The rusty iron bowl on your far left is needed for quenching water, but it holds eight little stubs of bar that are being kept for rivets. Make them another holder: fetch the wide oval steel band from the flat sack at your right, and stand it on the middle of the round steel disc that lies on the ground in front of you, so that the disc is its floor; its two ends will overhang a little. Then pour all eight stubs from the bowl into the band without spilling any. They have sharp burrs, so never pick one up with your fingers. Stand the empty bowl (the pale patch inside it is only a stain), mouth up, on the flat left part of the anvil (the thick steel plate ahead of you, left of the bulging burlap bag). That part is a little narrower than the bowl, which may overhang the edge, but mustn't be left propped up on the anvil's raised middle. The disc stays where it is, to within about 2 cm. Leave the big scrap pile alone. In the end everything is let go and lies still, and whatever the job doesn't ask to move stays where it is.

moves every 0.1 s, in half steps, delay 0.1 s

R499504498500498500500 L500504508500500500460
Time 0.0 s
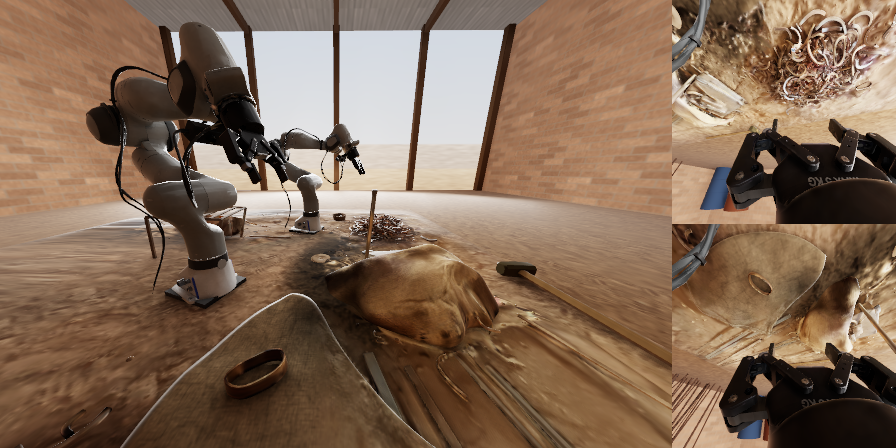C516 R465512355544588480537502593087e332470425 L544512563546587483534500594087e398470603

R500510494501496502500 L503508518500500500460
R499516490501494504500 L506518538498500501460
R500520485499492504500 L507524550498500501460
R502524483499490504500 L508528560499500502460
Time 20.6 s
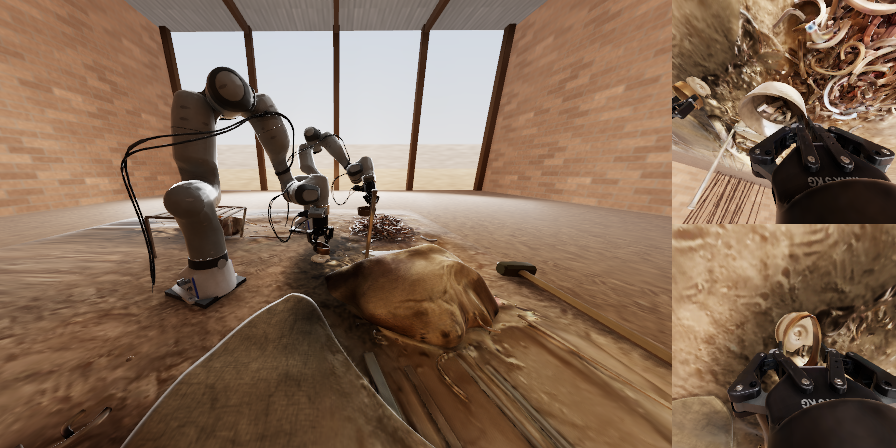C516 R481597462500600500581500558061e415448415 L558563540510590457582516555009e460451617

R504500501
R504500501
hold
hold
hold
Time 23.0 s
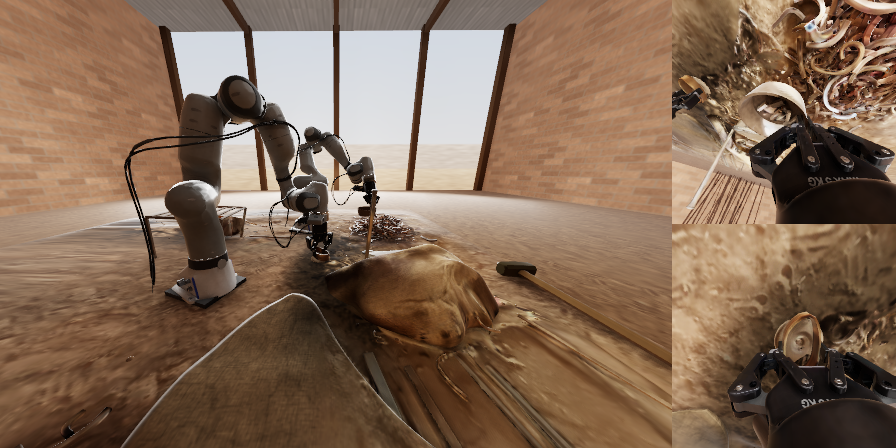C516 R479605464500600500581500558061e421452418 L558564541510590457582516555009e460451617

R501510502
R500510500
R500500500
hold
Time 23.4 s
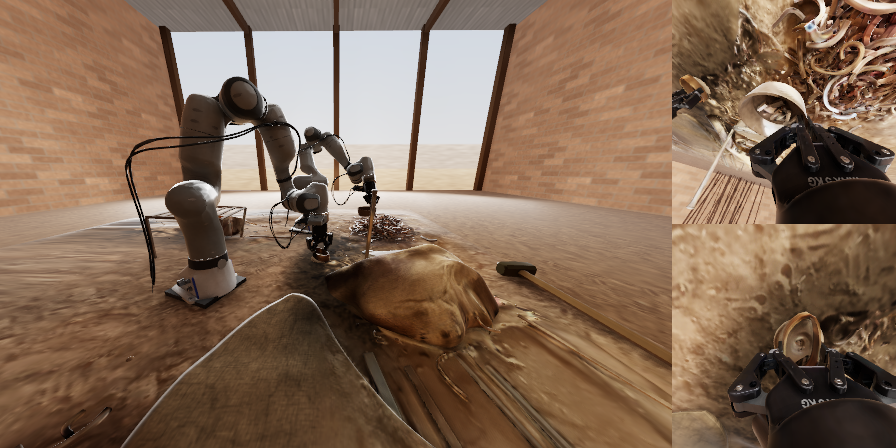C516 R480606464500600500581500558061e422452419 L558564541510590457582516555009e460451617

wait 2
R500500500500500500526 L498502492500502500491
R500500500500500500526 L496504487498504501490
R500494500500500500526 L492508469498508501490
R500488500500500500519 L489510460498510501490
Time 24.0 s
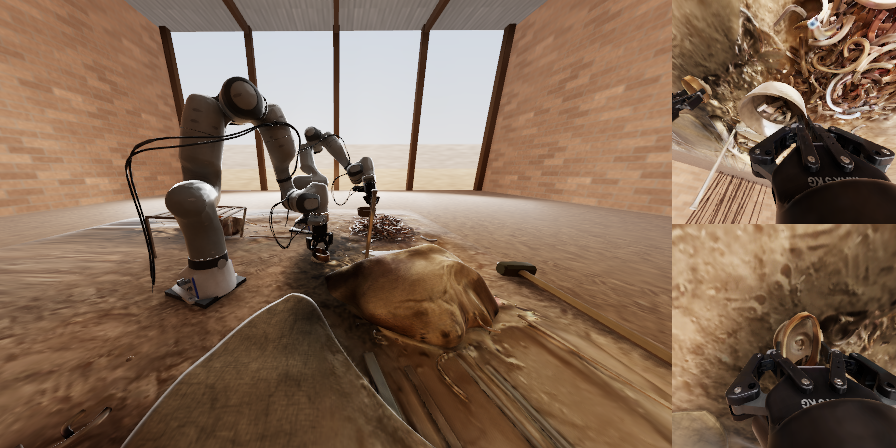C516 R480606464500600500581500558072e422452418 L558564538509590457583517553009e462451617

R498472499500500500511 L483512447499512502490
R495462497 L482514441498514501490
R496450487499502502500 L477514440498516501490
R500446477499504502500 L475514440500514500490
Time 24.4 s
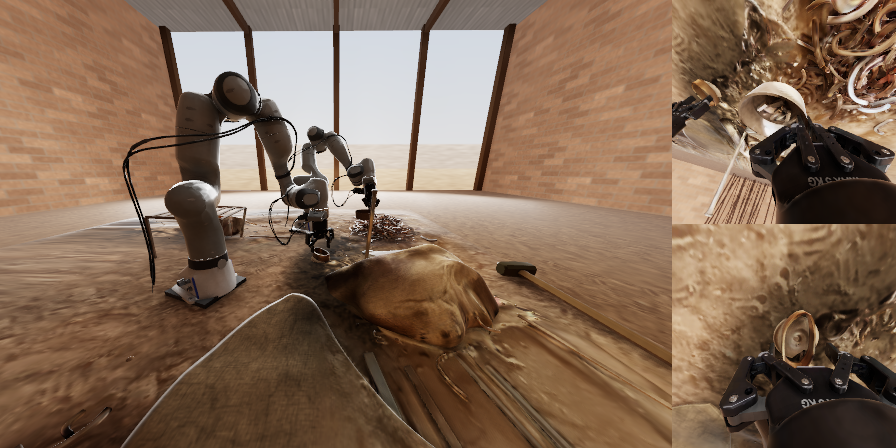C516 R480600463500600500582500558087e417450416 L554567527504589455588518544009e468450614

R504444464500506500500 L473512447504512499490
R504448455500508500500 L472508450505510495490
R499468465500506500500 L479506468503506497490
R503468464501506502500 L474504472505504495490
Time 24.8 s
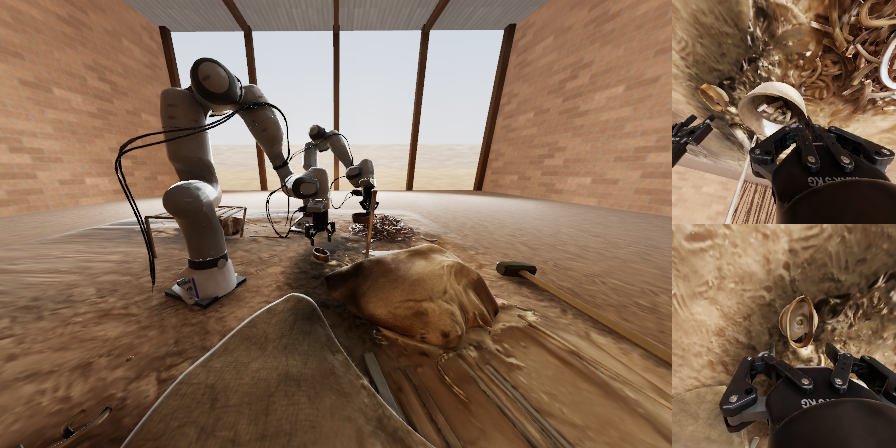C516 R482589456501600500584500554087e407445412 L548569516502590457592515536009e472449608

R505462457501508502500 L471502471506504492490
R506458455498508501500 L469502469508502492490
R503458460498508501500 L469504471509502489491
R503462458500508500500 L470500473511504487490
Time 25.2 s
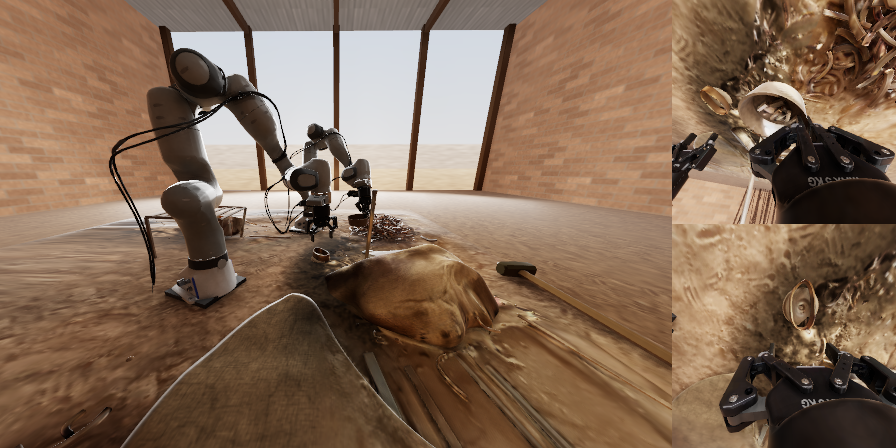C516 R483581449500600500587500550087e400444408 L543570510504591460594510534009e471447604

R506464455500508500500 L468500474509502489490
R503460458501508502500 L470502473509502489490
R503460460501510502500 L472500473511502487490
R507460457500508500500 L470502473511502489490
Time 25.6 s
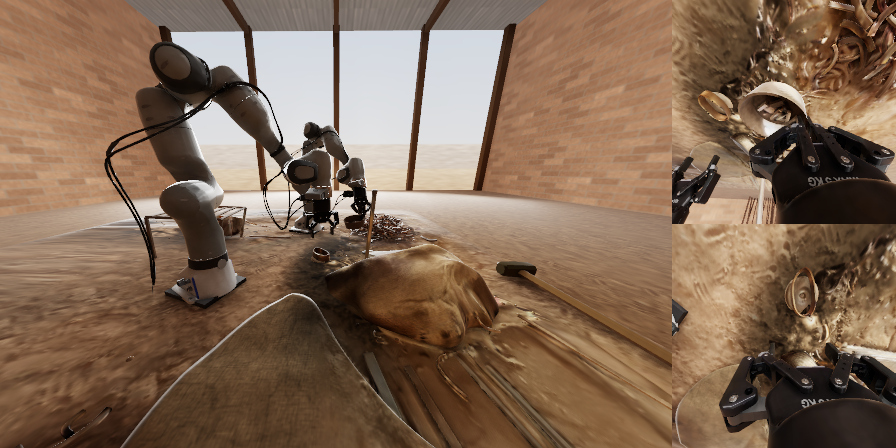C516 R484574441500600500590500544087e393443405 L537570504511593466595501531009e468445598

R505460457498506501500 L470504473513502486490
R503460458499508502500 L472500473512502484490
R507462457499508502500 L472500474510500485490
R507460457500508500500 L470502473510502485490
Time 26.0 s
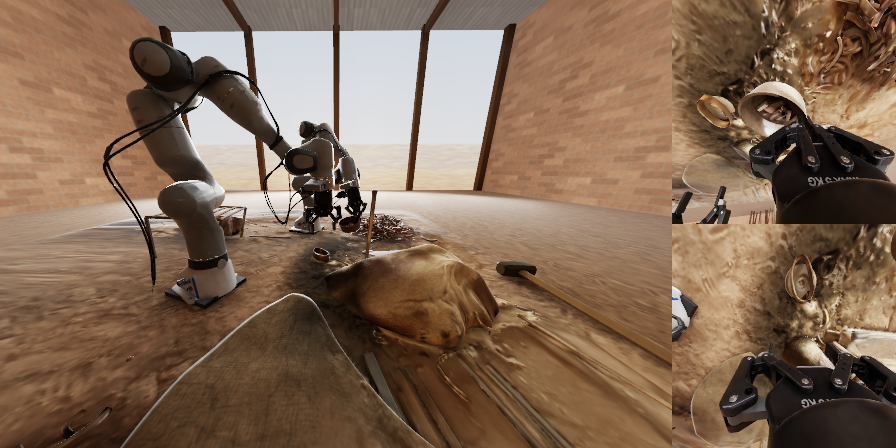C516 R486565432500600500593500538087e386442403 L530570497519594473595489528009e463443590

R507460457500510500500 L472502473514502482490
R505462457498508501500 L474502472512500484490
R505460457499506502500 L474504472512500484490
R507460457498508501500 L477506475514502482490
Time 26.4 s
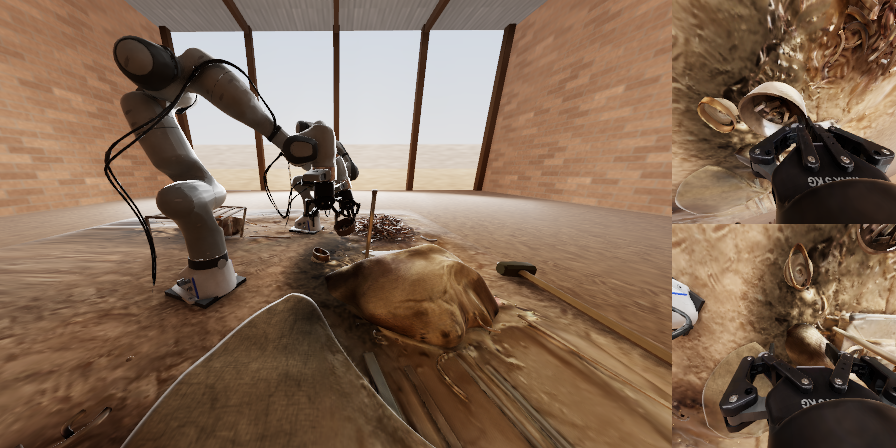C516 R488556422500600500595500532087e380443401 L522571489530594481594475525009e459442583

R506462455500508500500 L473506476512502482490
R503460460498508501500 L471504471512502482490
R504460455499508502500 L474506474515502479490
R507460457499508502500 L477506477514500482490
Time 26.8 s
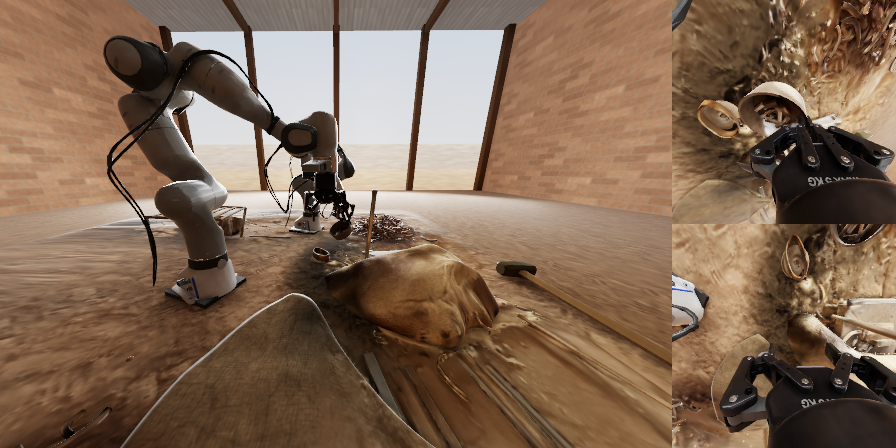C516 R490549414501600500596499526087e377443400 L517572484539591487591464520009e458442577

R505466465501506502500 L474508472513500480490
R503476474500506500500 L480508479513500480490
R502476470 L473506476513500480490
R499484482 L485502483507500488490
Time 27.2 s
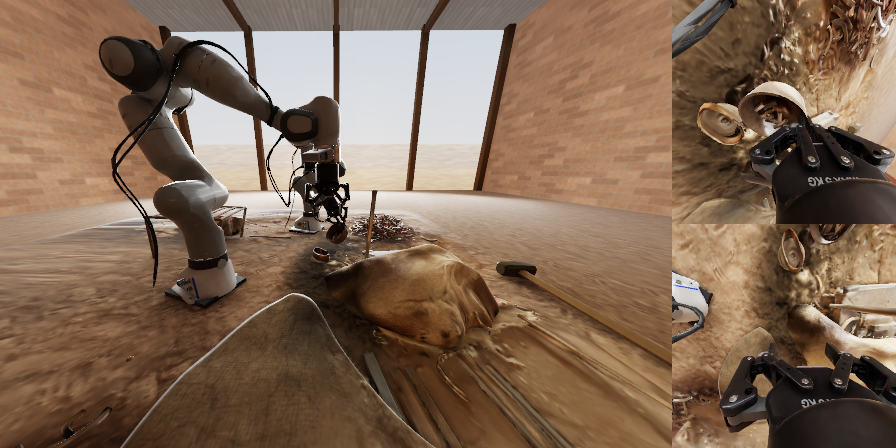C516 R492542407500600501598500521087e376443400 L510574479551586496585450515009e458443570

R498492492498502501500 L498502494506500490490
R498496494 L496502495508500490490
R500494492 L487504491507500488490
R500492492 L489502489506500490490
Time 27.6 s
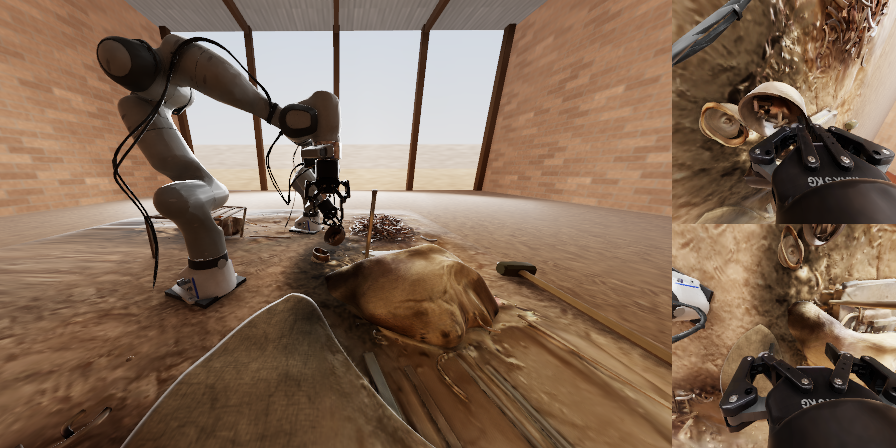C516 R492540404500600500598500520087e375443400 L507575476557582500582443512009e458444565

R500494492499502502500 L498502494506500492490
R498496494 L504500499505500495490
L496500495504500493490
L495500497504500493490
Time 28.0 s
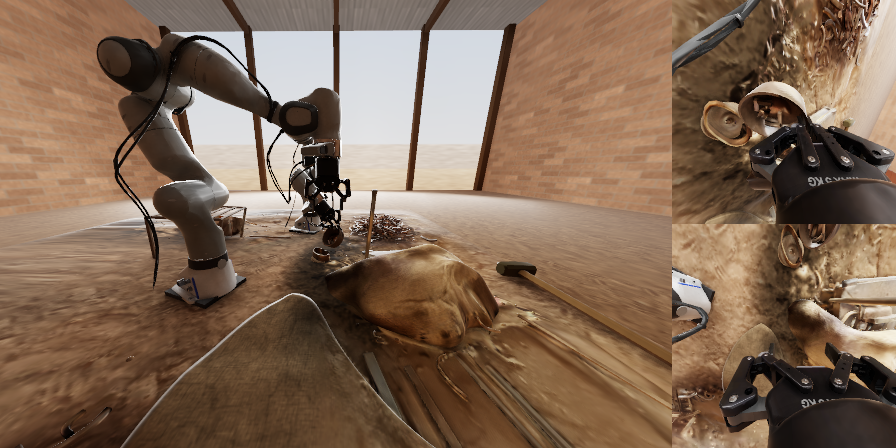C516 R492538403500600500598500519087e376443400 L504575473561579503579439510009e459445560

L497500497504500491490
hold
L507498502
L507496504
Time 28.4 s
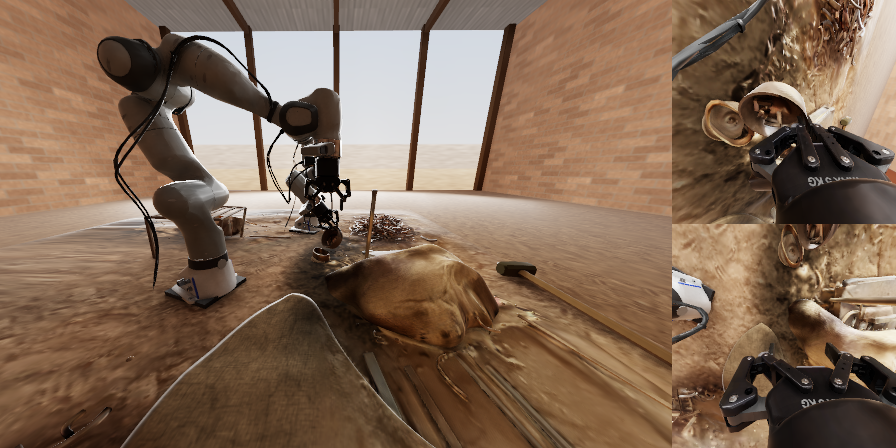C516 R492538403500600500598500519087e376443400 L503576472564577504577436509009e459446558

L507496504
L507496504
L507496504
L505498503
hold
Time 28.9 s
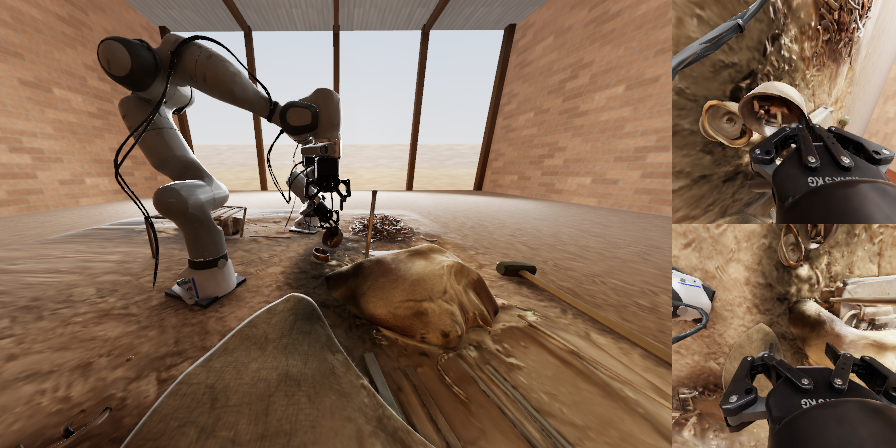C516 R492538403499600500598501519087e376443400 L503576473564577505576436509009e459446558

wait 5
L497500497503500497490
L495500495506498492490
L486502487514498484490
L480504481519498478490
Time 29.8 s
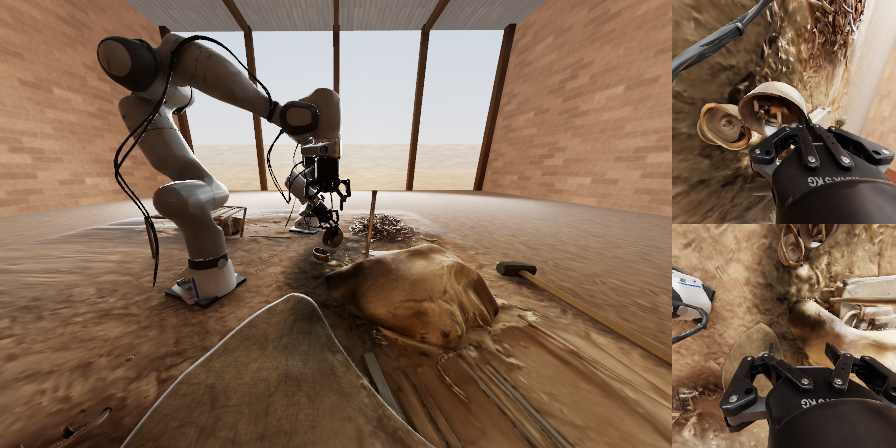C516 R492538403499600500598501519087e376443400 L503575473567574508573432507009e459447555

L478502479520498474490
L480498481518498474490
L483494484518500474490
L481494484516500477491
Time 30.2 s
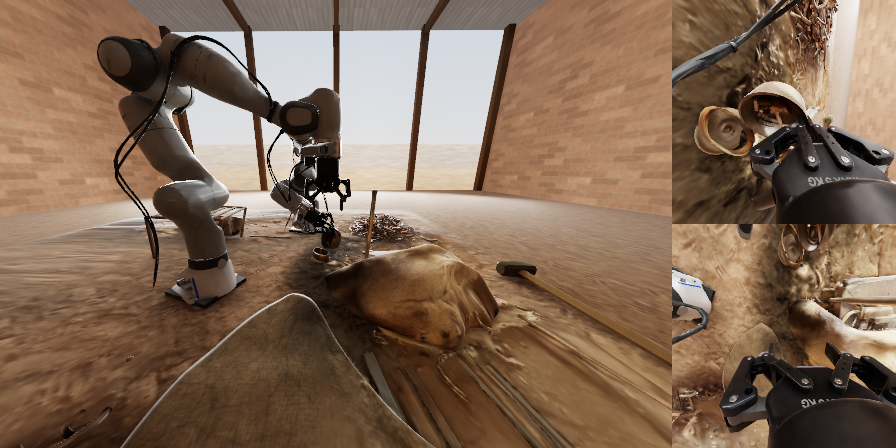C516 R492538403499600500598501519087e376443400 L499575469579559517560420497009e458452543

L484496486513500480490
L486496487514498482491
L491496490512498484490
L489496491511500487491
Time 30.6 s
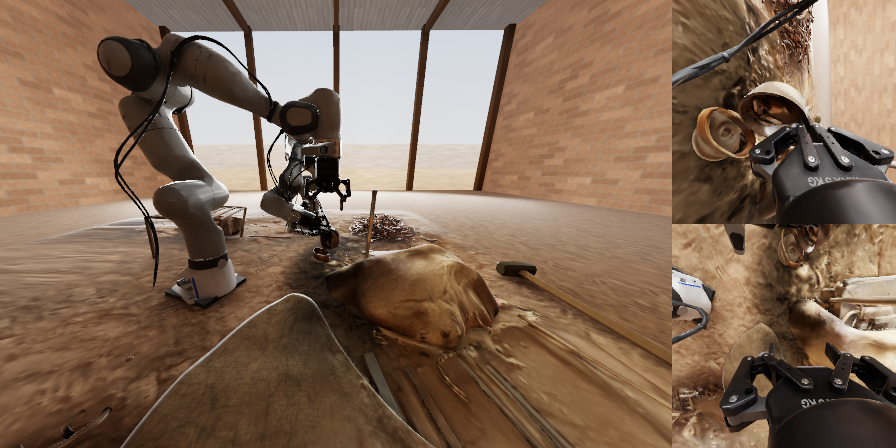C516 R492538403499600500598501519087e376443400 L496574467586547522549414490009e457457534

L489496491509500487491
L490494492511500487491
L489498491511500487491
L489500491511500487491
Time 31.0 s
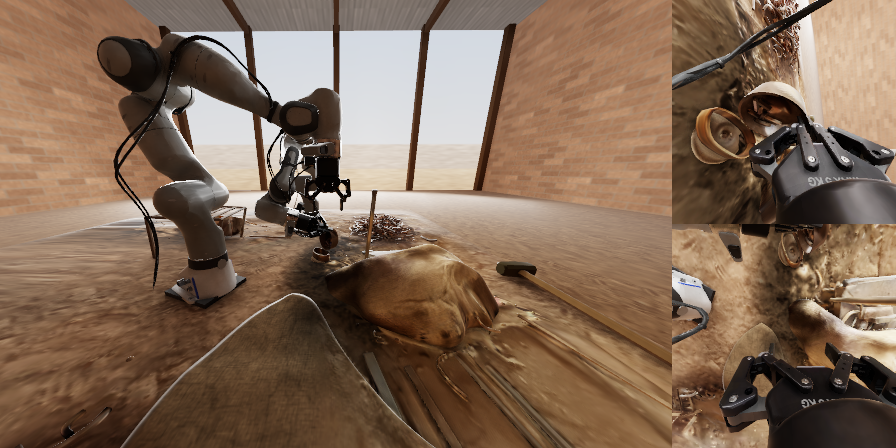C516 R492538403499600500598501519087e376443400 L494573465590537525541410484009e455461528

L490496492510500485491
L489496491511500487491
L489500491511500487491
L491500490511500487491
